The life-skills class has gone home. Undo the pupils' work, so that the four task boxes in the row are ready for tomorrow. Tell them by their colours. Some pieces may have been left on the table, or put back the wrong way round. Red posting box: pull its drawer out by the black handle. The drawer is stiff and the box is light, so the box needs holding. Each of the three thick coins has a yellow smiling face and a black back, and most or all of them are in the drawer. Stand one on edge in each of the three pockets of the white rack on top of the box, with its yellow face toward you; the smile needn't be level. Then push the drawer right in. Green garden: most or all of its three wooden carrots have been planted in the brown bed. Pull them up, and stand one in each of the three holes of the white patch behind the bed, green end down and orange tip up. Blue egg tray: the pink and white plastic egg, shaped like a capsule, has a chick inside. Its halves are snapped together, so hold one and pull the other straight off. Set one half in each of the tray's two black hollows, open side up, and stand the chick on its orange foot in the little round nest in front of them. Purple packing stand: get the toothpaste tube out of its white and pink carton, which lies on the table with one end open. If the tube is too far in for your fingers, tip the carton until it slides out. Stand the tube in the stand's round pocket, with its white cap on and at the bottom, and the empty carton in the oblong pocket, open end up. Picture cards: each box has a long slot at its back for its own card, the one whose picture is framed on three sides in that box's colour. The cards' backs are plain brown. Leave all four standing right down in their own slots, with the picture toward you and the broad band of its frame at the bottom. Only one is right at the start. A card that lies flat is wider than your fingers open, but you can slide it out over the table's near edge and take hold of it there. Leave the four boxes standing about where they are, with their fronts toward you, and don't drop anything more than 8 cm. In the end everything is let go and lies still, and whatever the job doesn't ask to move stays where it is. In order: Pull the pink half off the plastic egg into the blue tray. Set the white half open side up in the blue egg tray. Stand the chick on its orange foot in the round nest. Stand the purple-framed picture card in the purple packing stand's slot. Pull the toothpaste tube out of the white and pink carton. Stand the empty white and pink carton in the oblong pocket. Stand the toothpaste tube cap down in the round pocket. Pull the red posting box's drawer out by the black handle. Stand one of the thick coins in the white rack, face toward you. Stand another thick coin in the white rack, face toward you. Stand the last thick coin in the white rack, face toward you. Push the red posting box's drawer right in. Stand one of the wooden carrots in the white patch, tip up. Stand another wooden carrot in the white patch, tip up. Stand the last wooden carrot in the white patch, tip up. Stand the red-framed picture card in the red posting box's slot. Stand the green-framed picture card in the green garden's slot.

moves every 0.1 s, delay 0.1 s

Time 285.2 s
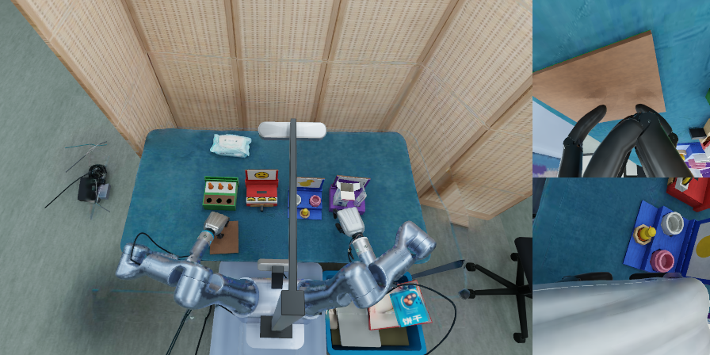C562 R571795357456587524475463589018e616726316 L453831359549586486529499596034e397736305

hold
hold
hold
L500502500
L501506500499500501500
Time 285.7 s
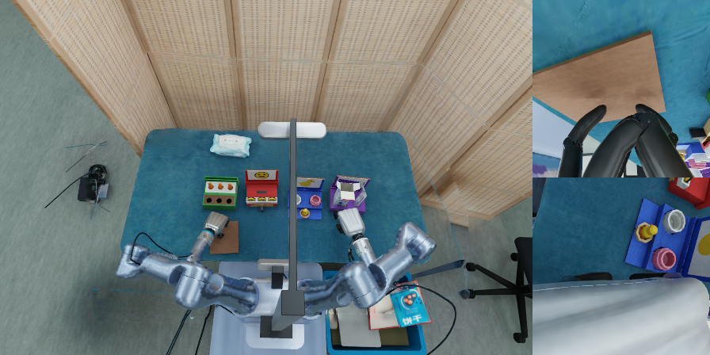C562 R572795357457587524475463590018e616727316 L452831359549586486529499596034e397737305

L503506500
L504505499
L503504499
L503504499
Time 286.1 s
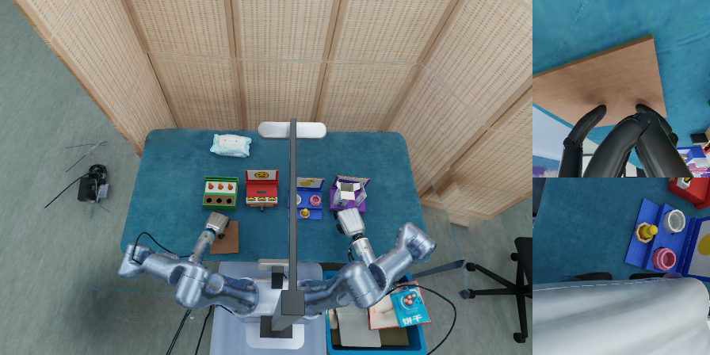C562 R572795357457587524475463590018e616727316 L453833359548586485529501596034e398738306

L502503499
L502503499
L502503491
L503504483
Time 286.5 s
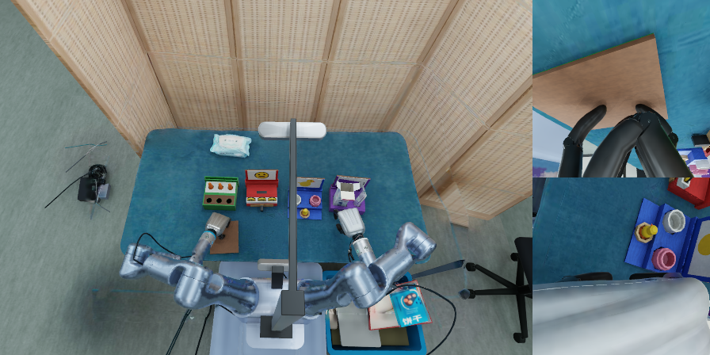C562 R572795357457587524475463590018e616727316 L454834359548586486529500596034e399739305

L503505476
L503506473
L502507471
L502507470
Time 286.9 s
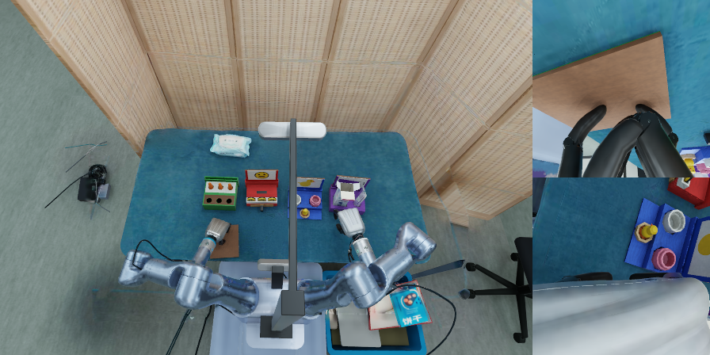C562 R572795357457587524475463590018e616727316 L454834352548587488528498596034e398742301

L502506478
L502507479497501500500
L501507478
L501507478497500500500
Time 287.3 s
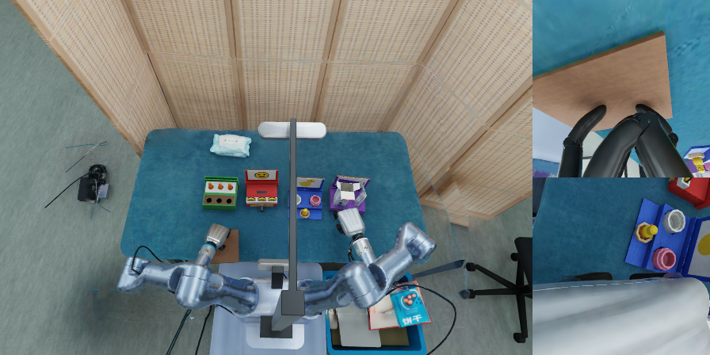C562 R572795357457587524475463590018e616727316 L455834345548587488529497596034e398743296

L501507481497500500500
L501507483497501500500
L501507483496501500500
L501507483496501500500
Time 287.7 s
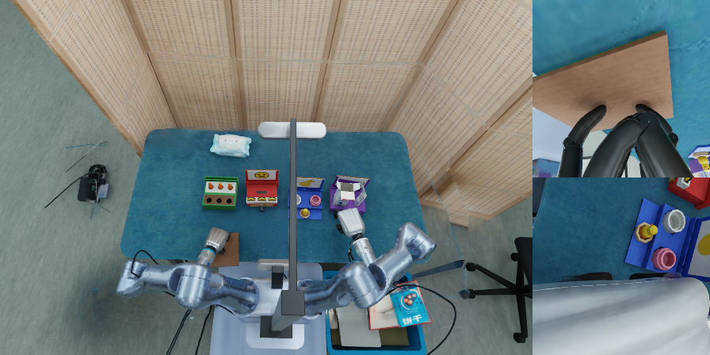C562 R572795357457587524475463590018e616727316 L455834342549587488528497596034e397744293

L500507482497501500500
L500507482497500500500
L500507486497500501500
L500507489496501501500
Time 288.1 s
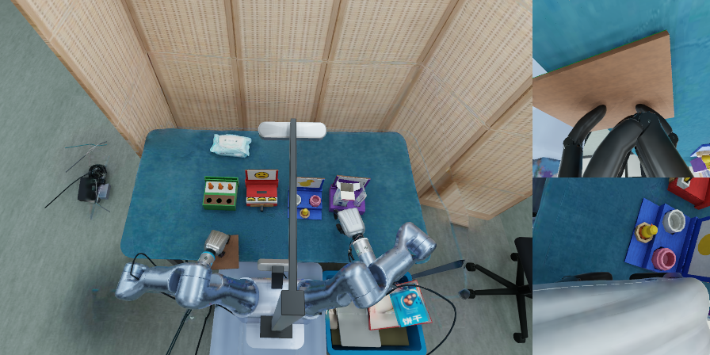C562 R572795357457587524475463590018e616727316 L455834339549587489528497596034e397744292

L500507490496501500500
L500507491497501500500
L500500500500500500500
hold
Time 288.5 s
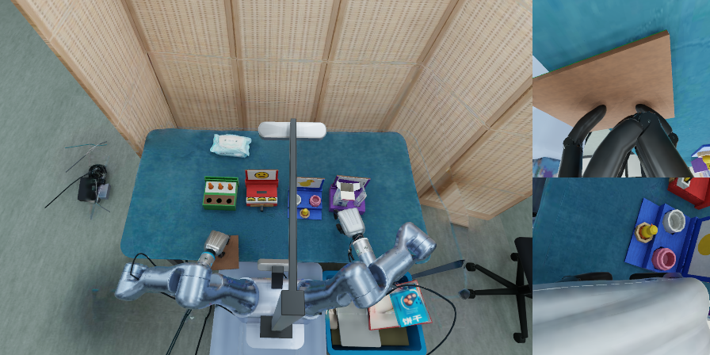C562 R572795357457587524475463590018e616727316 L455834339549586488528497596034e397744292

hold
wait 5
R491497500498497502500 L500495499
R483494500495495505500 L500488499
R473490500493493507500 L500478498500498497500
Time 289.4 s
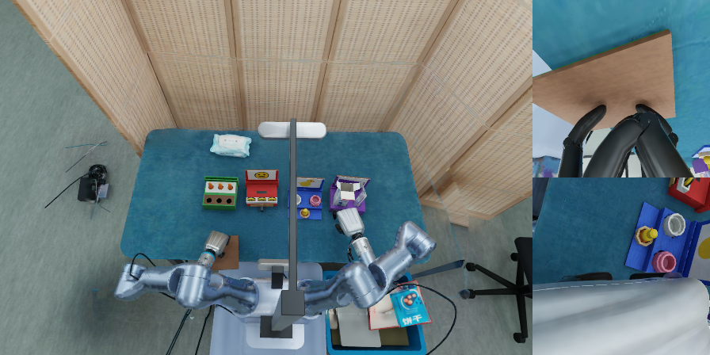C562 R568794357453586520474465590018e616724318 L455832338549586487528498596034e396742291

R468489500491491508500 L500471497500495494500
R479493501494494506500 L499481498500496495500
R480492501495494505500 L500491495500494492500
R471491500492492508500 L500494491499491488500
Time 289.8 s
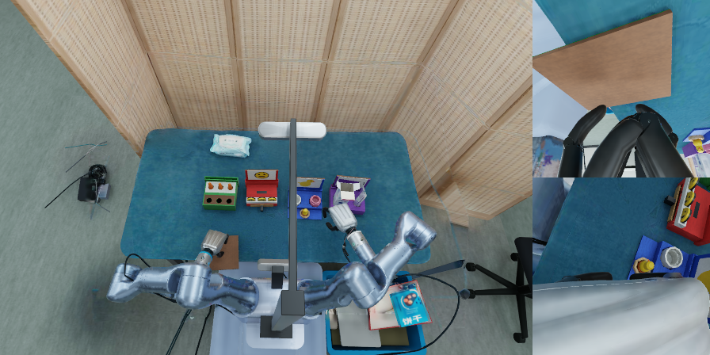C562 R558791357443582506469472591018e613716323 L455825337558581490521497598034e394738289

R478491501495493505500 L499496493499494492500
R479492501494494505500 L498496494499494492500
R471490500491492508500 L499494491498491487500
R478492501495493505500 L498497493499494492500
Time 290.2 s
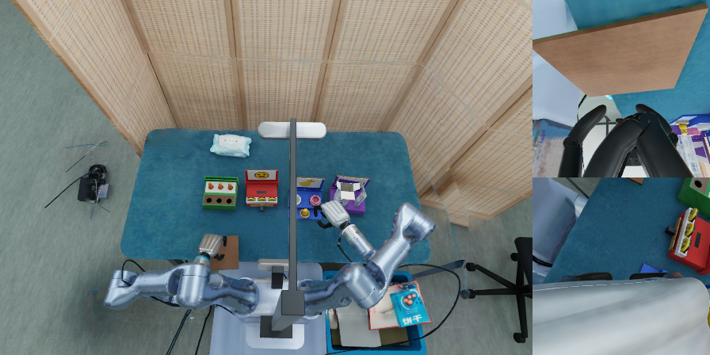C562 R547787357434574491462478590018e609709327 L455823333572570495508498600034e393736284

R479493501495494505505 L498497493498494493500
R471491500492492508505 L499494492497491487500
R478492501495493505500 L498496494498494492500
R479493501495493504500 L498497493498494493500
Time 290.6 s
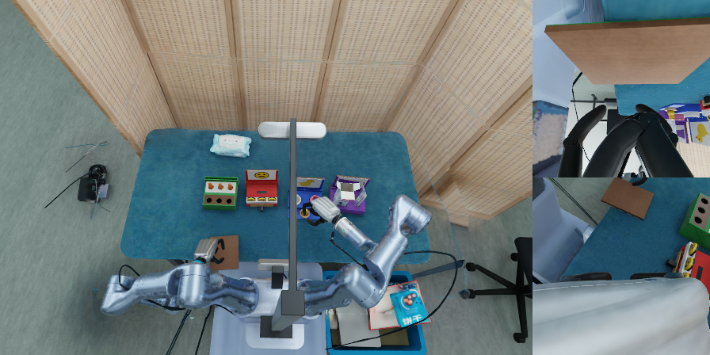C562 R539784357429568480457481588020e605704330 L454822330579561499499502600034e393735281

R473491500492492507500 L500495491496490487500
R474490501494493506500 L497496489494489487500
R481493500496494504500 L497496490494490487500
R490497500498497502500 L498497490494489487500
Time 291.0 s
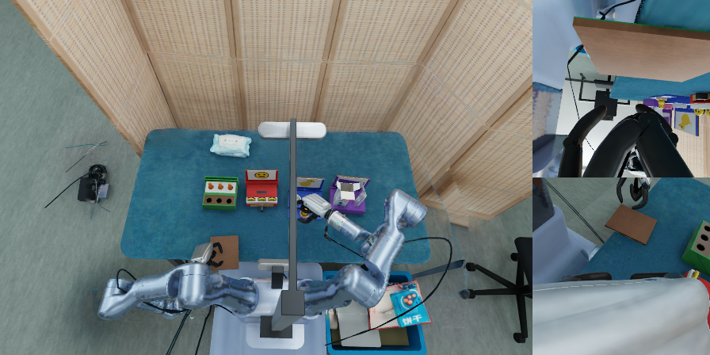C562 R528781357426558466450486586020e601700332 L453821326590543509484512598034e392733277

R497499500 L498498489493489488500
L500498490493488488500
L500498490493488488500
L501498490492488487500
